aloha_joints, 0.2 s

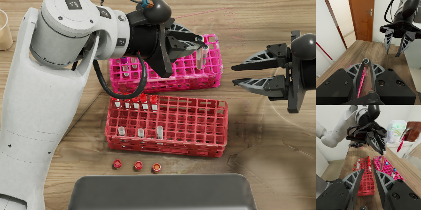R joints -81 -30 80 -105 37 18 68, 383 -135 227, 16 89 -43, 98 -18 0, 30. L joints 66 -80 -73 -105 16 50 -73, 450 -68 235, 27 -82 -51, -95 -31 -1, 15. Camera 6 -4 859, 45 1 -89, 0 -100 -1
[1.149, -1.393, -1.273, -1.840, 0.286, 0.868, -1.275, 0.18, -1.412, -0.521, 1.396, -1.835, 0.641, 0.309, 1.181, 0.36]

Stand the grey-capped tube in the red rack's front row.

[1.297, -1.324, -1.358, -1.967, 0.238, 0.822, -1.306, 0.00, -1.294, -0.600, 1.286, -1.870, 0.563, 0.407, 1.125, 0.37]
